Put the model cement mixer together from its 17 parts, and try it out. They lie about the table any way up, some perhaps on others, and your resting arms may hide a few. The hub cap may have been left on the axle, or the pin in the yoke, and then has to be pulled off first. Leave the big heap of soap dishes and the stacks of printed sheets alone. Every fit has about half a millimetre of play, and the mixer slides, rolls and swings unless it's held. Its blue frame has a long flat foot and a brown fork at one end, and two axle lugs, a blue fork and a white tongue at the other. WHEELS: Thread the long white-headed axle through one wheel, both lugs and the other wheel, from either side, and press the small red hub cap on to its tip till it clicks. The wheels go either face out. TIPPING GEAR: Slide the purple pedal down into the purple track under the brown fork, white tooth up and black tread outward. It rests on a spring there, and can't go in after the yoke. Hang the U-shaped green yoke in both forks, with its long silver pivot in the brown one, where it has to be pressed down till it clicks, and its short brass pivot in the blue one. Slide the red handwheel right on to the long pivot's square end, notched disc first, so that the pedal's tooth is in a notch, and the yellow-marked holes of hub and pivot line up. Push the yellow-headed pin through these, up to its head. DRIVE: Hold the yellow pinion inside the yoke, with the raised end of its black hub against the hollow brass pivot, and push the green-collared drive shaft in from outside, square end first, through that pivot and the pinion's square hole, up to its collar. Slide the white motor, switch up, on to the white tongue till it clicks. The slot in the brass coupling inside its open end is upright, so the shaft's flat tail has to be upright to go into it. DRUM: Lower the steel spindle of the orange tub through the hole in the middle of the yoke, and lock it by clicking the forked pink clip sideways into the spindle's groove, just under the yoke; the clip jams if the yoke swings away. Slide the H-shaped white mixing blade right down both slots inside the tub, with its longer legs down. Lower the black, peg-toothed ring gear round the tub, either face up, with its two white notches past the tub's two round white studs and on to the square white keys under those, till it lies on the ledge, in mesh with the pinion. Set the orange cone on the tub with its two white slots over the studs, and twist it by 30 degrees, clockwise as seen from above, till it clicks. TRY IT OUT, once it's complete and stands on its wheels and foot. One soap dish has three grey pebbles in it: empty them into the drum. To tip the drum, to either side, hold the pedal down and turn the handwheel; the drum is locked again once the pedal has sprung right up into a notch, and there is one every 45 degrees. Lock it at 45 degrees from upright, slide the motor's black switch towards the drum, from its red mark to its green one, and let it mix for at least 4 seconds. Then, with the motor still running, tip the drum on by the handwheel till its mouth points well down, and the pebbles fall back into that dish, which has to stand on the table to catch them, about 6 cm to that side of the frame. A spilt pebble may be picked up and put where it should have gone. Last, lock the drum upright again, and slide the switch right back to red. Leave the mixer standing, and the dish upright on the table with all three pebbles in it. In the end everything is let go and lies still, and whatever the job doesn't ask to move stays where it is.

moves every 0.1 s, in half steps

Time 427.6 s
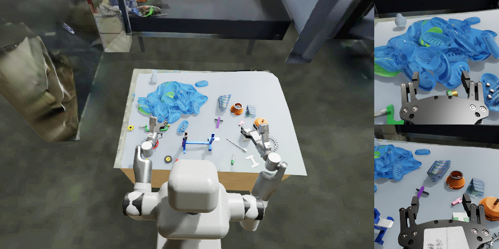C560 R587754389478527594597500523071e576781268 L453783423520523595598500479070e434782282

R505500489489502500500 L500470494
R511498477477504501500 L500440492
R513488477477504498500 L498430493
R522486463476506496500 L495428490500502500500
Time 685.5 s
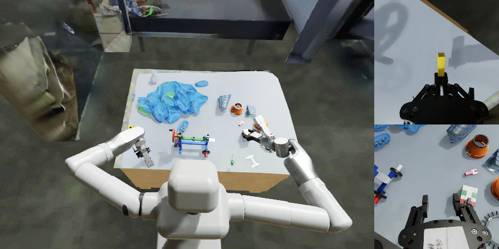C560 R585760383465564568589500546040e627702262 L428809367498600498414497449004e383707315

L500490503
hold
hold
R493496502507488504500 L518480501498496493500
R486492500514474508500 L537462505498492487500
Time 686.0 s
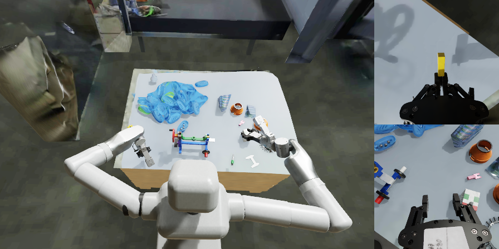C560 R583758383458560568585500552040e627703262 L430807367501600497415500448004e382706315

R484494502516474509486 L546448513500488483500
R480492503513478510486 L548446513499488480500
R476492502510482507490 L543452513498490482500
R469488504511482505500 L541454514498488482500
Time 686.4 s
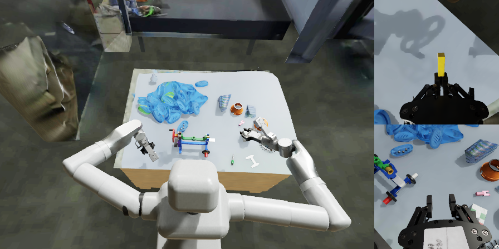C560 R578756383445551566576499565027e627704263 L440797369515599496420510441004e382705314

R461484504513480507500 L546450516498486479500
R461484504512480508500 L541452514499488480500e503480500
R455480504512480508500 L540452516497488480500e503480500
R446474507514478508500 L543450519495486479500
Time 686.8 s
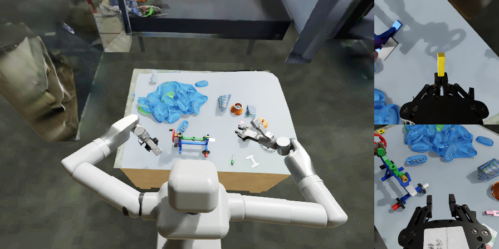C560 R569753383433542561566496575027e627707267 L450787371531595495428520433004e382702314

R452476507513480507500 L539458517498488482500
R448474509513480507500 L539458517498488482500
R438470507514478508500 L544454517497486477500
R445472506512482508500 L537460519497488480500
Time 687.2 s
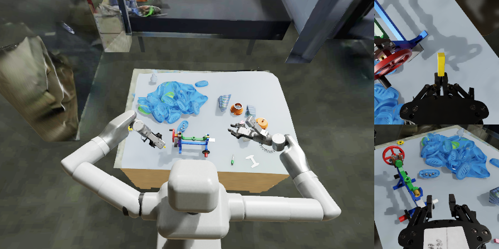C560 R558748384422534553554493584027e628713273 L458778374545589496438527426004e383702314

R446472507512482508500 L535462519497488480500
R438468507514478508500 L542460520497486477500
R441472507514480508500 L536466517497488480500
R441472507514480508500 L539466517495488482500e506492508
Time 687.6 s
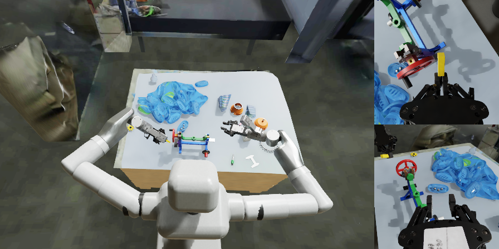C560 R547743385414525544543487590027e627719280 L466770377558582498450533420004e383701315

R437470506514478508500 L546460521494486478500e507492510
R445472506513480507500 L537466519495490482500
R446474507514480508500e482546546 L539466520495488482500
R442474509516478509500e475552553 L549460521494486478500
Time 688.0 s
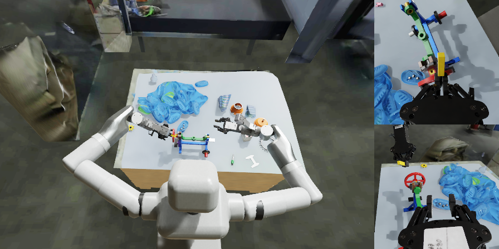C560 R535738386407517533529480593027e624726289 L475762381569572500462537415004e384701317

R449480504512482508500 L542468517495490482500
R456484506512482508500 L542470517492490482500
R456480506514478508500 L552464521492488479500
R458484507512480508500 L547466520494490480500
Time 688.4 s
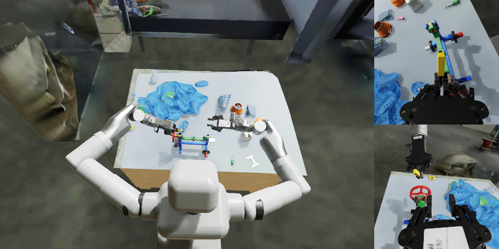C560 R526735386402509520517473595027e619733299 L485754385579561503474537411004e386701320

R465488505512482508500 L549468518492490482500
R469494504513482507500 L547468520492490482500
R473496505511484505500 L544472517492492485500e512516519
R480494503507488504500 L534480513494494489500e509516514
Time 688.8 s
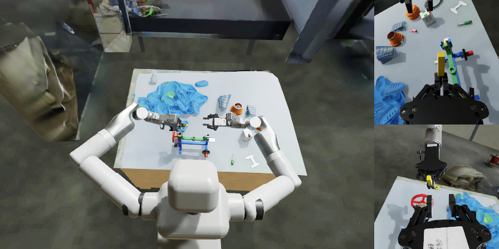C560 R520734386400504509507467594027e614737306 L493748388585552505484535408004e388703323

R490496505503494503500 L530484509495496490500
R497498503 L524488509497496492500
L520490508497496494500
L516492507498496496500
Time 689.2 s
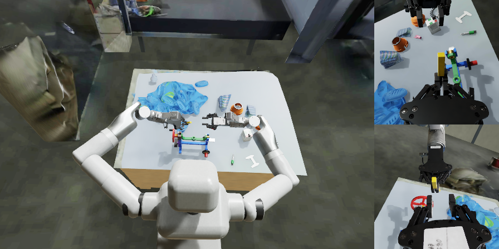C560 R520734387400503507506466594027e613738308 L498745390588547506489534407004e390704325

L514492505498498496500
L513496504498498496500
L513496504498498496500
L513496504
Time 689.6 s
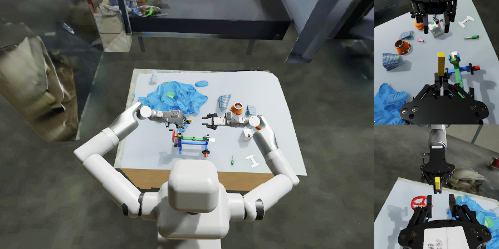C560 R520734387400503507506466594027e613738308 L501743391589545507491533406004e391704326

Re504488501 L510496504497498497500
Re506488500 L506498503
hold
hold
